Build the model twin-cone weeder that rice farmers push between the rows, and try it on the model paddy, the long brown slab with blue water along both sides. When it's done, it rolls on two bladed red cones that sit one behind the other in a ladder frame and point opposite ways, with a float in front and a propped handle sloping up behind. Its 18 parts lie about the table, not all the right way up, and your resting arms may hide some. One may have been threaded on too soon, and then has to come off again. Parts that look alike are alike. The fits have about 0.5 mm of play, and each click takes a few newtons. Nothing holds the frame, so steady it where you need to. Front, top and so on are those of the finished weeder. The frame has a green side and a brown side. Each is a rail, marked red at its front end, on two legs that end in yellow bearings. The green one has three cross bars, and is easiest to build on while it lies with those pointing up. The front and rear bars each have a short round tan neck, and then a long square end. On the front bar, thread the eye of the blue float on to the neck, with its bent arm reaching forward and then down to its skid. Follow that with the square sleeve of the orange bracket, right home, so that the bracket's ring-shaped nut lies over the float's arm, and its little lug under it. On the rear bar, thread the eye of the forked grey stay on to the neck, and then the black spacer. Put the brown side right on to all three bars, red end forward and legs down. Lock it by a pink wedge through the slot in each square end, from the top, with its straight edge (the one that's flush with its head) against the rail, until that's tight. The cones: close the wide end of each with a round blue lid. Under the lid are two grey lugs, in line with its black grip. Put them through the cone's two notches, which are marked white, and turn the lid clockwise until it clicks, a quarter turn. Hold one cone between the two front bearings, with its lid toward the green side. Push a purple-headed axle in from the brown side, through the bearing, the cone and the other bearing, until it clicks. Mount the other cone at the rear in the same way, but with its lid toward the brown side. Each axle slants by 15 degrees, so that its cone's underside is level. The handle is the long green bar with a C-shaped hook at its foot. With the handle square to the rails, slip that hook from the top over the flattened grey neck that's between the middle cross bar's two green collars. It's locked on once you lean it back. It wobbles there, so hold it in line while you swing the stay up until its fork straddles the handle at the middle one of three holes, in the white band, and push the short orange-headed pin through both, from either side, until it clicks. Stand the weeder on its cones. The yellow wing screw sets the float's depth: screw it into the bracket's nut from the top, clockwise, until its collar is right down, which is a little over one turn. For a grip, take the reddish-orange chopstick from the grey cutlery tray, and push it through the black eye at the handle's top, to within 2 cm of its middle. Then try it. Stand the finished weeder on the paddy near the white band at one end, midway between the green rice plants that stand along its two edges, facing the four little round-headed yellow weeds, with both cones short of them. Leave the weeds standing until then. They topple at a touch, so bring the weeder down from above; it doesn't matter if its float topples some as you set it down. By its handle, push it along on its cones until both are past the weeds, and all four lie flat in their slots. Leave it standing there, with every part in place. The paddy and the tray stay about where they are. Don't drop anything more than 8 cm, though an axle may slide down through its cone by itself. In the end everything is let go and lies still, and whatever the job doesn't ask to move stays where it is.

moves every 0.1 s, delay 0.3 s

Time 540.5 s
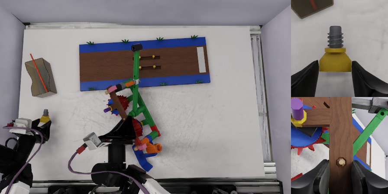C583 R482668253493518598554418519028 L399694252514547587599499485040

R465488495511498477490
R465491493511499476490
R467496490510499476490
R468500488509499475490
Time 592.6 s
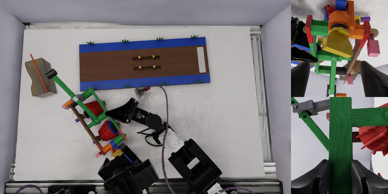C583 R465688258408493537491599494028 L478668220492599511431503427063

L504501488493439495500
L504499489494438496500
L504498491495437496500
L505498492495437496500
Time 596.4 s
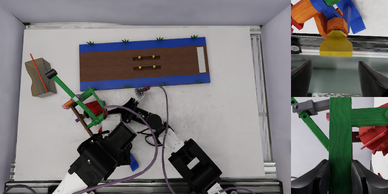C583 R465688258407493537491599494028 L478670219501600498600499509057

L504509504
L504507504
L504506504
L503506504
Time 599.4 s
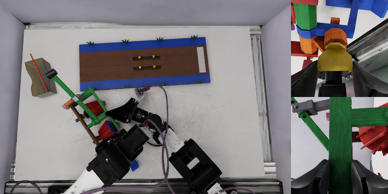C583 R465688258407493537491599494028 L479674220501600497560497420040

L500500503501565501500
L501500504501565500500
L501499504501565499500
L501499503502565499500
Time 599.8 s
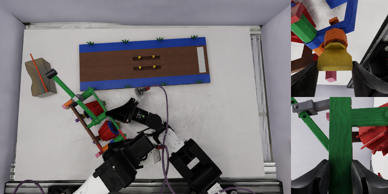C583 R465688258407493537491599494028 L480674219498600496506496400040

L502500503502564499500
L501500503502561499500
L502500502502557499500
L500500502501544500500
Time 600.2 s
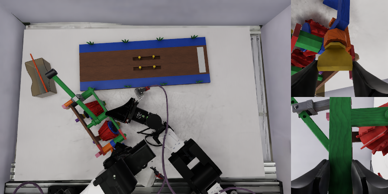C583 R465688258407494537491599494028 L479674219498600496449496414040

L499500502501533500500
L499500502501521500500
L499500502502513500500
L499500502502507500500
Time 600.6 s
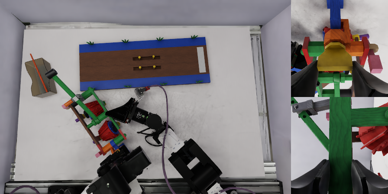C583 R465688258407494537491599494028 L478674219498600497417496444040

L499500502502504500500
L498500502
L498500502
L499500502
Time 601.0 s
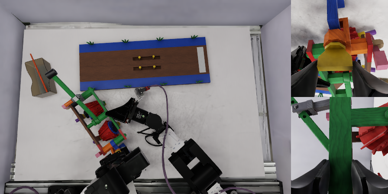C583 R465688258407494537491599494028 L478674219498600497412497452040

hold
hold
hold
L499500502501500501518
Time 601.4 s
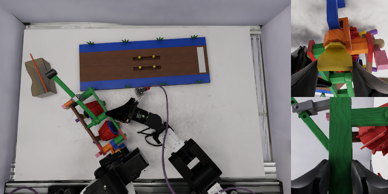C583 R465688258407494537491599494028 L478674219498600498411497454040

L499500501501500501518
L500500501500500500516
hold
L501499498
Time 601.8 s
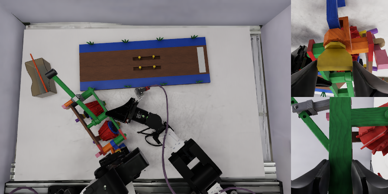C583 R465688258407494537491599494028 L478674220497600500411497454056

L501499497
L502499497
L502499497
L502499497
L501498497499486500500
L500497496500472500500
L500497496501459501500
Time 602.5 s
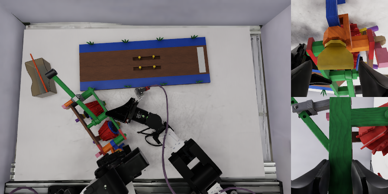C583 R465688258407494537491599494028 L478674220497600500411497455057

L498497496500452501500
L499497496500440502500
L499497496500430501500
L500497497501422501500
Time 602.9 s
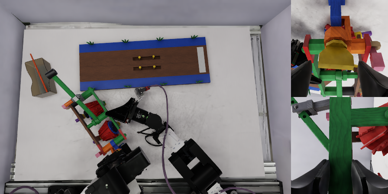C583 R465688258407494537491599494028 L478674219498600500427498432057

L500498496501418501500
L499498497501415501500
L500498498501414501500
L501498499501414501500
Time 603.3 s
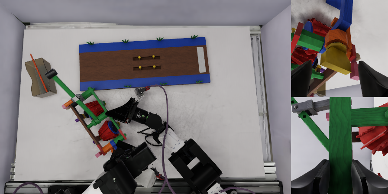C583 R465688258407494537491599494028 L480674219498600499472498404057

L502498500501414501500
L504498501501414501500
L504498502501413501500
L504499503501415500500
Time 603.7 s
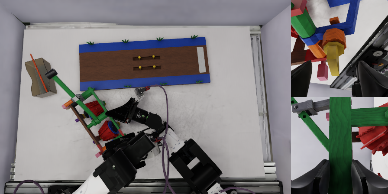C583 R465688258407494537491599494028 L480674219498600498555499416057

L504499503502416500500
L501499502501424501500
L498498501502431501500
L497495501503447500500
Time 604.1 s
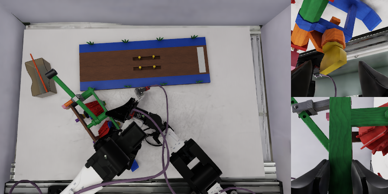C583 R465688258407494537491599494028 L480674220499600497598500479057

L495495501503460500500
L496496502503475500500
L497498502502485500500
L497499503502491501500
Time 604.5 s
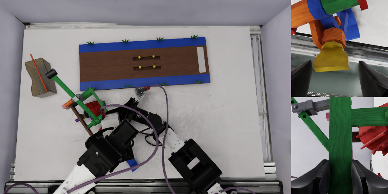C583 R465688258407494537491599494028 L480674220499600496595502532057

L496499502502494501500
L496499502502495501500
L495499502502496501500
L496499502502497501500
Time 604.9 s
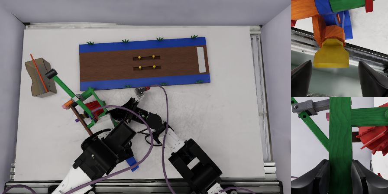C583 R465688258407494537491599494028 L480674220500600497591501541057

L496499502
L497499502
L498500502
L498501502
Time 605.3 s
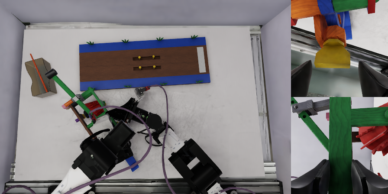C583 R465688258407494537491599494028 L479673220500600497590501544057

L499501502
hold
hold
hold
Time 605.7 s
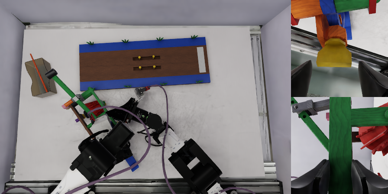C583 R465688258407494537491599494028 L479673220500600498589501545057

hold
L501500500500500499477
L501500500500500499477
L501500500500500500482
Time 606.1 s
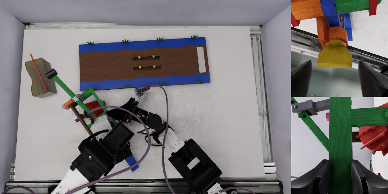C583 R465688258407494537491599494028 L479673220499600498589502545057

L500500500499500500495
L500500500499500500495
L500500500500500500495
L501500500500500500505
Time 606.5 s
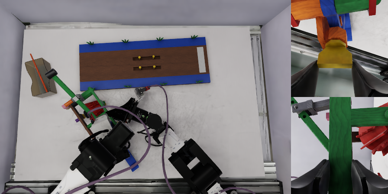C583 R465688258407494537491599494028 L479673220499600498589501545040

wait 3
L499501500500523499500
L497501500500546498500
L497501501500561498500
L498501502500567499500
L499502503500568501500
L499503503500568502500
L499502504501568502500
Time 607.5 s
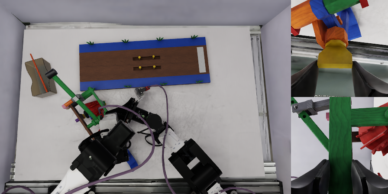C583 R465688258407494537491599494028 L478673220502600498599498514040

L500502504501568502500
L500502504501568502500
L501502505501568502500
L501502505501568502500
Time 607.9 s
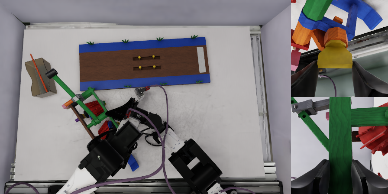C583 R465688258407494537491599494028 L479673220502600497590497456040

L502502505501568502500
L502503504501569502500
L502503504501569502500
L500500500500500500500
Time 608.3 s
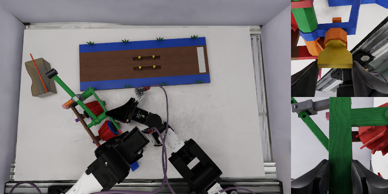C583 R465688258407494537491599494028 L479673220501600498542497409040

L500500500500500500500
L500500500500492500490
L501500499500499500504
hold
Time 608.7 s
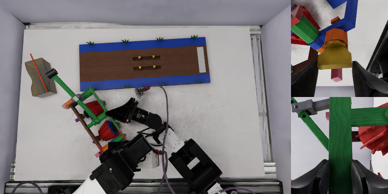C583 R465688258407494537491599494028 L479674219500600497514497401040

L501500499500499500490
hold
hold
hold
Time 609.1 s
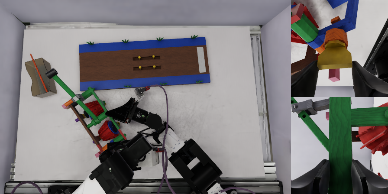C583 R465688258407494537491599494028 L479674219500600497514497401040

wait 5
L501501500500506501490
L501502500500513502490
L501503500500518503490
L500500500500500500490
L500500500500500500490
hold
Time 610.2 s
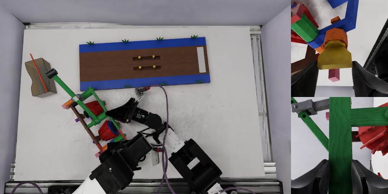C583 R465688258407494537491599494028 L479674219500600497513497401040

hold
hold
L500500500500502500518
L500500500500502500518
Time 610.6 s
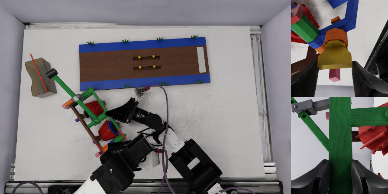C583 R465688258407494537491599494028 L479673219500600498513498401040

L500500500500502500516
hold
hold
hold
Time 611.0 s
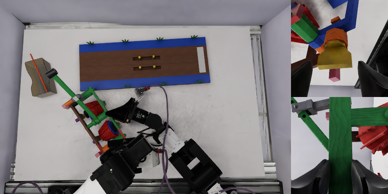C583 R465688258407494537491599494028 L479673219500600498513498401057

hold
hold
hold
L500490500
R500499500 L499480499
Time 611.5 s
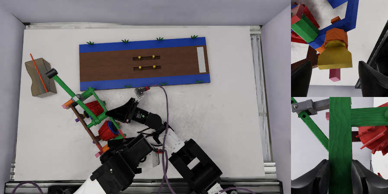C583 R465688258407494537491599494028 L479673219500600498512498401057

R500499499501500500506 L489474507501491498500
R500499499 L478472515503482496500
R500498500501500500514 L457480527506467493500
R500498500501500500505 L442481536510455488500
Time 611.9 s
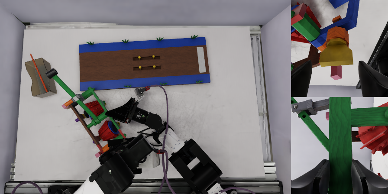C583 R465688258407494537491599494028 L480670220502600500511500401057

R500497500501500500509 L429482534514448485500
R499493500 L426485530517446485500
R499494501502500501509 L430491525518446486500
R499493501503500502507 L433495523519447487500
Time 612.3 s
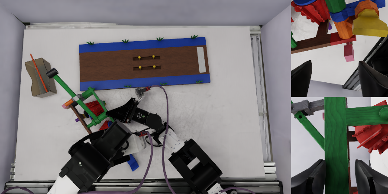C583 R466689258407495538492599492036 L462665229507599507547503412057

R507491499503500502505 L438501531519450488495
R514488496505499503500 L442503541520453488495
R520489493505499503500 L447509557519458490485
R523489492505499503500 L450514568518461491488
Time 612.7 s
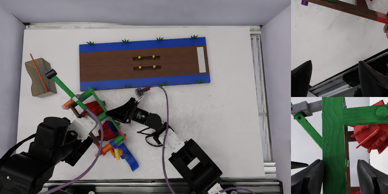C583 R466690258407497537493599491045 L438663233508596528586508450057

R525489492505499502500 L449518570517465493480
R525489491505498502500 L447522568517468494488
R522478494511496498500 L447523563516472495485
R519461500518495496500 L449521560516475496492
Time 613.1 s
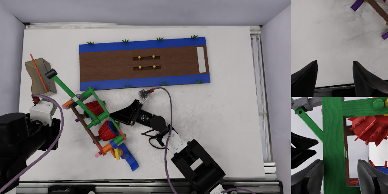C583 R471690256407497537493599490045 L420666246499591542599506489039

R518436503527494495500 L457521563516480497494
R520423503532493494500 L463523565515484498500
R524423499533495493500 L470526564514488499500
R526430498532496491500 L474526562513490500500
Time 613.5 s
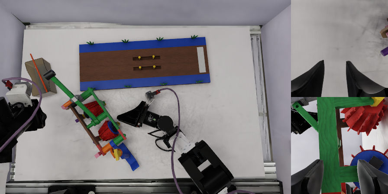C583 R477689255406502535499600493045 L405674258491587548599503513025

R520441500531498491500 L478521551512492500500
R514448503531500490500 L481515542510493500500
R497457519531506491500 L485502532510494501500
R484462533532512491500 L489495525509495501500
